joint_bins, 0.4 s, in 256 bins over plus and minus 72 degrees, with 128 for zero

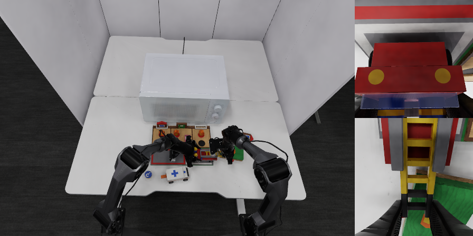R joints 20 106 -68 -10 56 -66, 323 -219 66, 0 -13 -99, 100 4 0, 30. L joints -38 127 -76 -72 36 -68, 318 -77 45, 2 -71 -71, 100 3 0, 62. Camera -93 47 1073, 52 -1 -85, 2 -100 2

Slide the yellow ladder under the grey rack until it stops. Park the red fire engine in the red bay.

136 131 123 128 131 135 45 128 128 128 128 128 128 128
